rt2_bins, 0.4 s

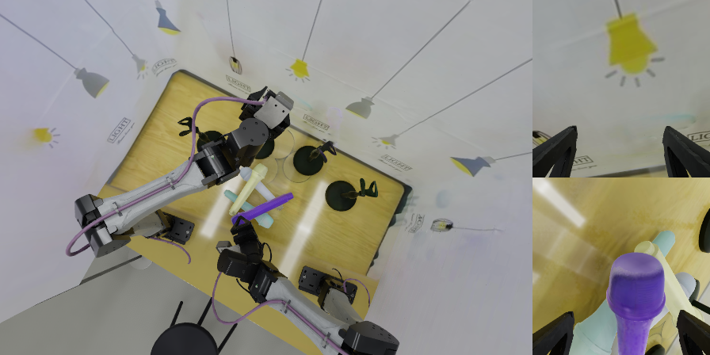R 94 33 84, 46 42 -78, 58 53 62, 75. L 451 62 313, 95 -11 -28, -19 -93 -31, 63. Camera 205 -8 856, 9 4 -99, 35 -94 0

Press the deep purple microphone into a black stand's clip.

0 135 135 116 130 128 130 42 128 128 128 128 128 128 77
